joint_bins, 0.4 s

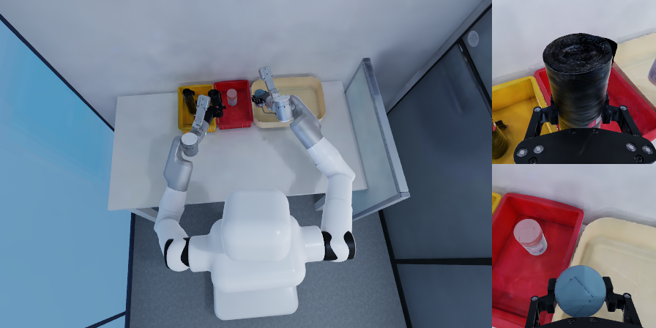R joints 64 19 -52 -72 76 54 -31, 669 -62 179, 69 27 -67, 36 -93 -1, 50. L joints -27 22 21 -99 -29 39 0, 624 137 206, 89 -37 -26, -38 -93 1, 39. Camera -33 37 1236, 34 -2 -94, -5 -100 0

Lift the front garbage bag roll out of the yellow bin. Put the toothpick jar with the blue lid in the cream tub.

130 148 124 133 121 122 153 27 119 122 143 133 131 126 118 0
